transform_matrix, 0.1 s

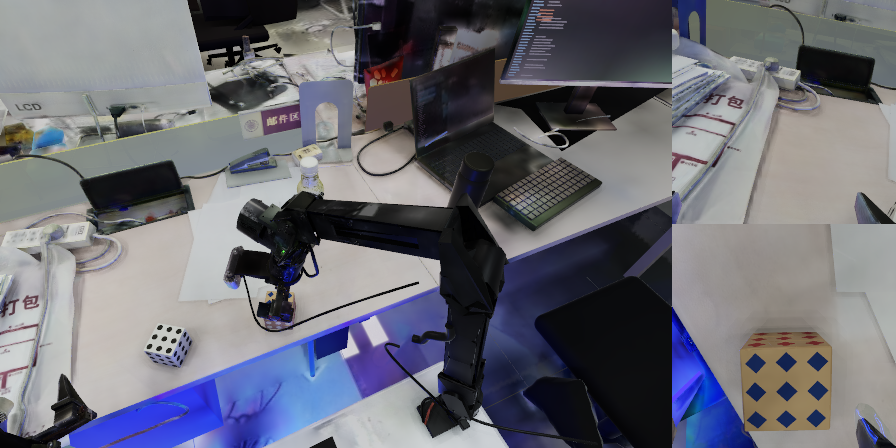R 290 -71 103, 12 22 -97, 88 -47 0, 87. L 242 314 157, 99 3 -13, 5 -99 15, 88. Camera -109 -6 750, 60 -28 -75, -41 -91 1
right matrix: 0.458 0.881 0.117 0.290 0.854 -0.472 0.220 -0.071 0.249 -0.001 -0.969 0.103; gripper: 0.087
left matrix: 0.128 0.049 0.991 0.242 0.155 -0.987 0.029 0.314 0.980 0.150 -0.134 0.157; gripper: 0.088

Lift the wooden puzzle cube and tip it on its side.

right matrix: 0.458 0.885 0.082 0.286 0.865 -0.465 0.187 -0.080 0.203 -0.015 -0.979 0.098
